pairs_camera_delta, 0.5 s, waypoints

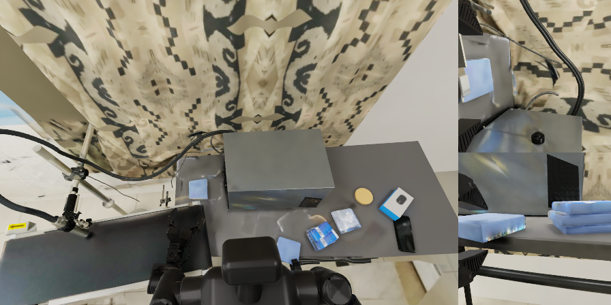R 302 520 1171, -20 -73 66, 6 66 75, 57. L -189 258 1181, 10 -70 71, 100 7 -7, 108. Camera 1298, -2 -49 -87

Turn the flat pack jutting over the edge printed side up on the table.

R: position x=-3 y=-14 z=-5 rotation rx=+0.5 ry=+0.0 rz=+0.1 grip=-32
